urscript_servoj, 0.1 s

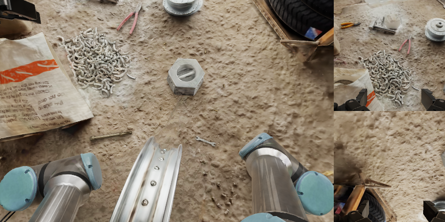R joints 44 -126 110 -94 -70 -41, 374 -480 429, 46 1 -89, 1 100 2, 88. L joints -75 -54 -112 -74 82 -168, 382 343 450, 51 0 -86, 1 -100 1, 88. Camera 72 3 770, 29 0 -96, 2 -100 0
servoj([0.7739, -2.1963, 1.9222, -1.6380, -1.2278, -0.7170]) # right
rq_move(0) # right
servoj([-1.3132, -0.9421, -1.9518, -1.2955, 1.4361, -2.9244]) # left
rq_move(0) # left

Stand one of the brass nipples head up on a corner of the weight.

servoj([0.8093, -2.1725, 1.9601, -1.6883, -1.2293, -0.7510]) # right
